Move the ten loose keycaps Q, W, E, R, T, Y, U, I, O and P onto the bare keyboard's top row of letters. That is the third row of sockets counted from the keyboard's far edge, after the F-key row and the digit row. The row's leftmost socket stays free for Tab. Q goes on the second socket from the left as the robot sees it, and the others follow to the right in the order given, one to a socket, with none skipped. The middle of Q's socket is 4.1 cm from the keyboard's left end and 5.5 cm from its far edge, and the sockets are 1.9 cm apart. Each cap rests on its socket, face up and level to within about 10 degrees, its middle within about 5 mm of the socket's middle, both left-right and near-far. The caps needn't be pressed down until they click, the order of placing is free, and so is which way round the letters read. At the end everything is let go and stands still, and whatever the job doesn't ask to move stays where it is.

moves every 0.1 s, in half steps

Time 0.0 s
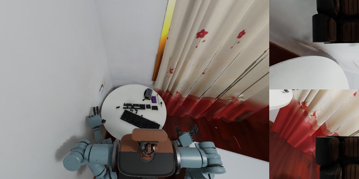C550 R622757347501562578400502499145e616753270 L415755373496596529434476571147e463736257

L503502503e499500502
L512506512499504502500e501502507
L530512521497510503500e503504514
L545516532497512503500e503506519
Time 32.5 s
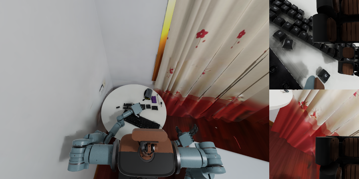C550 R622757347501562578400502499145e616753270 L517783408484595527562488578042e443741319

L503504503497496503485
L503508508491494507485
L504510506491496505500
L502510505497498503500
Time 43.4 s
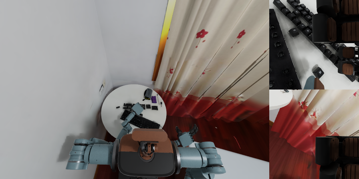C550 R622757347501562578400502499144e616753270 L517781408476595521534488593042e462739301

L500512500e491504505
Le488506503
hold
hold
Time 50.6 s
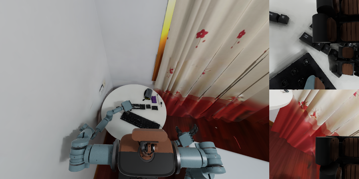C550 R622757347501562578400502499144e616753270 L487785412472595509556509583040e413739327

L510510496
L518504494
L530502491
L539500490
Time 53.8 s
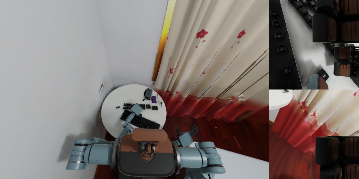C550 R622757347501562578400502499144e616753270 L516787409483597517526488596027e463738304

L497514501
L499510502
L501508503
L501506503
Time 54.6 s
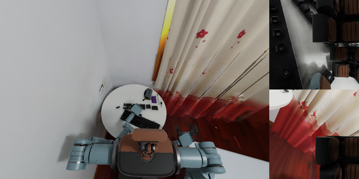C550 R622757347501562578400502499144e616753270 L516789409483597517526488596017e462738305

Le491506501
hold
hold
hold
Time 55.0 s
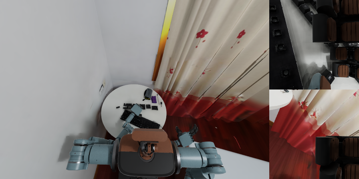C550 R622757347501562578400502499144e616753270 L516789409483597517526488596017e461738306

hold
hold
hold
hold
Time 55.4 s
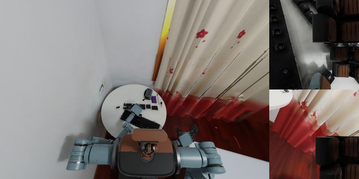C550 R622757347501562578400502499144e616753270 L516789409483597517526488596017e460738305

L500482500
L500460500
L482456492509506499500
L465456485519510497500
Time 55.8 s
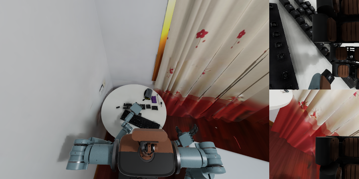C550 R622757347501562578400502499144e616753270 L514780409485596522528483594017e454743302

L436480473516520498500
L415500464509528499500
L400508464504530506500
L403506463497530507500
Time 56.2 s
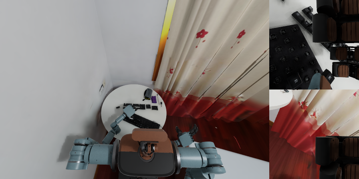C550 R622757347501562578400502499144e616753270 L497779400492596527546480586017e426751302

L424504474492522509500
L448508484486512513500
L476510494494506508500
L490518502
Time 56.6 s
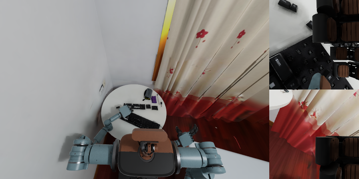C550 R622757347501562578400502499144e616753270 L488781398488597523555487583017e409750306

L500512500
hold
hold
hold
L501508498
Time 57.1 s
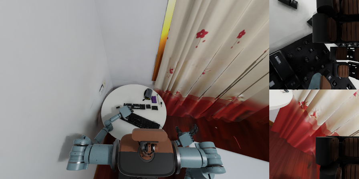C550 R622757347501562578400502499144e616753270 L488782398488597522555487583017e411750306

L501516498
L501516498
L500512500
L500510500
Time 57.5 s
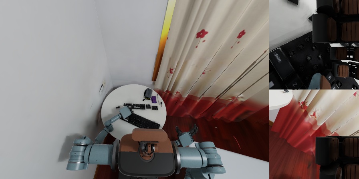C550 R622757347501562578400502499144e616753270 L488785398488597522555487583017e412750305

L500506500
L500502500498500499516
L500500500498500499516
L500500500500500500506
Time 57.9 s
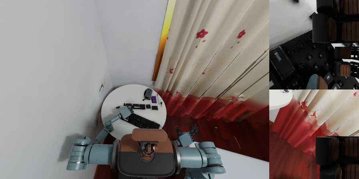C550 R622757347501562578400502499144e616753270 L488785397489597522555488583029e413751305

hold
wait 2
L497482501505500498500
L496464500511500494500
L498466499511500494515
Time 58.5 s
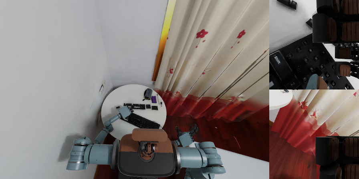C550 R622757347501562578400502499144e616753270 L488781398492596527554482582033e412751304

L501472498507500494515
L501486498503500497506
hold
hold
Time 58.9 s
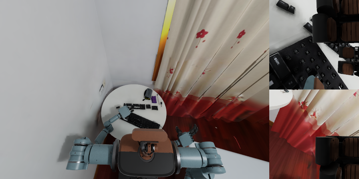C550 R622757347501562578400502499144e616753270 L488778397493595529554479582042e413751303

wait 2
L500498504e501500503
L499490517502496501500e513500505
L499482532506492502500e528502505
L501478544507488505500e542500509
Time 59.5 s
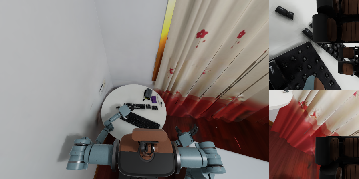C550 R622757347501562578400502499144e616753270 L487776402490595531551478583042e417751304

L498474556505484504500e554498512
L494474560505482504500e564496514
L489476563502478505500e570492515
L486482559498476504500e572488515
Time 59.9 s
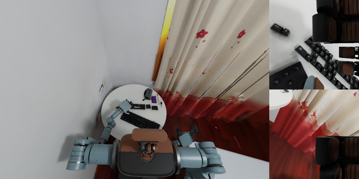C550 R622757347501562578400502499144e616753270 L485771415481593531539478589042e430750307

L483490556496476505500e574482516
L482498547491476505500e574476516
L484506539488478503500e574472516
L486516527484480502500e568470514
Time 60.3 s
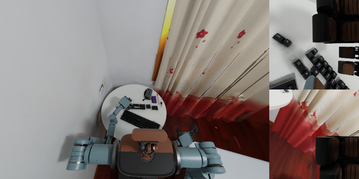C550 R622757347501562578400502499144e616753270 L481772425473594519523487596042e446745310

L491524516482482501500e561470511
L498526506482484501500e555470508
L501526498485488500500e545472506
L502524494487492501500e534476506
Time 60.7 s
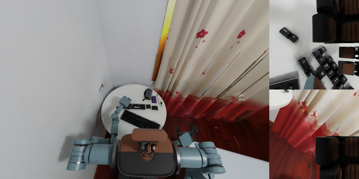C550 R622757347501562578400502499144e616753270 L480778426471596504513499599042e456739312

L505518493487494499500e526482505
L503510497494498499500e514488504
Le506496502
hold
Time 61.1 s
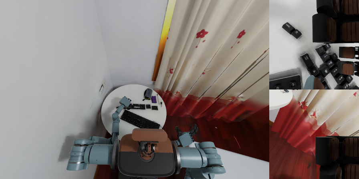C550 R622757347501562578400502499144e616753270 L481780425471596499511504599043e459737312

hold
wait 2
L500506500
L497514501
L500514500
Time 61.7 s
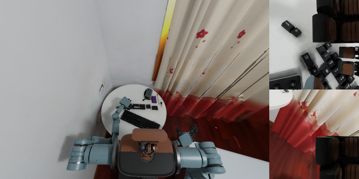C550 R622757347501562578400502499144e616753270 L481782425472596500511504599043e459738313

L500512500e477514499
L500506500e479514498
hold
hold
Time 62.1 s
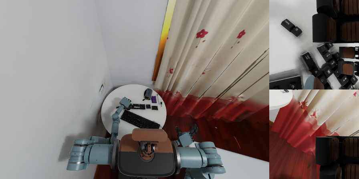C550 R622757347501562578400502499144e616753270 L480783425471596500511504599043e456739312

hold
L497502492500500500496
L493506486
L494508489
L497508492
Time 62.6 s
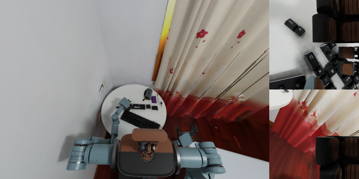C550 R622757347501562578400502499144e616753270 L480783424472596500511503599040e456740311

L498512495e480514496
L499516497e477514499
L498512499
L500506500
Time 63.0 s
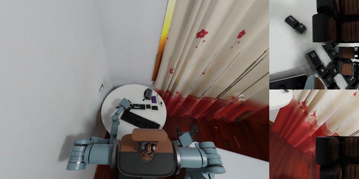C550 R622757347501562578400502499144e616753270 L480785423472596500511503599040e453742310

hold
hold
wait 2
L497502501
L494500504
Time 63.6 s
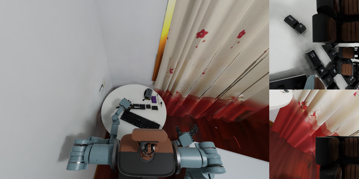C550 R622757347501562578400502499144e616753270 L480785423472596500511503599039e453742311

L484500502
L478502501
L466502503
L455502503
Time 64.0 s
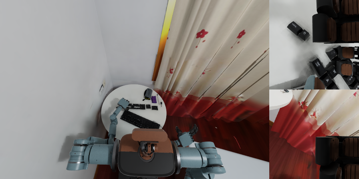C550 R622757347501562578400502499144e616753270 L474785424472596500511503599039e450743311

L451500503
L452500501
L450502500
L449502502
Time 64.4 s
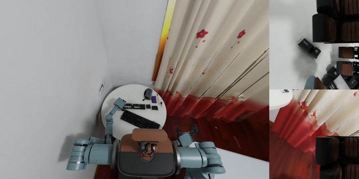C550 R622757347501562578400502499144e616753270 L464785424472596500511503599039e444746311

L462502497
L473502491
L487492495
L496480500
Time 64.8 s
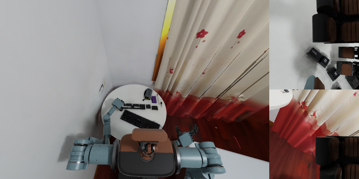C550 R622757347501562578400502499144e616753270 L459784423472596500511504599039e442747310

L506474507508496501506
L516470513519492502506
L522484509520490498500
L520500509519490497500
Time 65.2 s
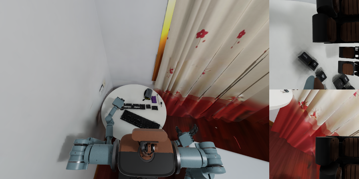C550 R622757347501562578400502499144e616753270 L461780426469594512505489599043e446746308

L514514502508496497500
L510520498
L500512500
hold
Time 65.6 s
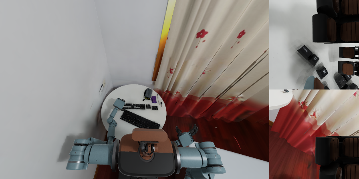C550 R622757347501562578400502499144e616753270 L462783426471595512504488599043e449745307

hold
hold
L496504505500500500485
L492508509500500500485
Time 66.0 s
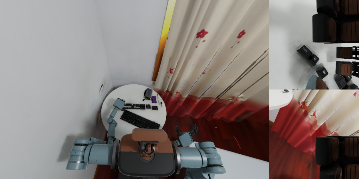C550 R622757347501562578400502499144e616753270 L462784426471595512504488599030e449745308

L492510508
L495512507
L498518504
L500522500
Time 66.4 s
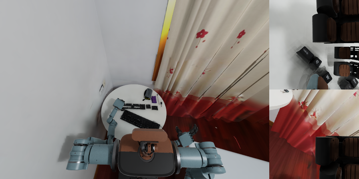C550 R622757347501562578400502499144e616753270 L461787427470595512504488599027e449745310

L500516500
L500510500
L499506502500500500487
L500502504500500500487
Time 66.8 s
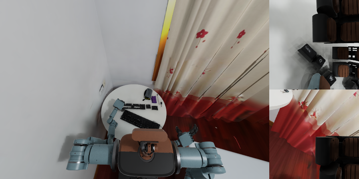C550 R622757347501562578400502499144e616753270 L461789428470595512504488599019e449744311

hold
hold
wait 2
L500480500
L501460498
